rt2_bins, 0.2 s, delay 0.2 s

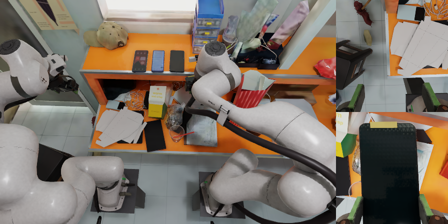R 397 -155 383, 20 3 -98, 24 -97 2, 78. L 337 470 423, 20 0 -98, 0 -100 0, 82. Camera -162 -32 1156, 48 2 -87, 4 -100 -1

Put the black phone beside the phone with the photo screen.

0 146 166 129 128 123 122 115 128 128 128 128 128 128 23
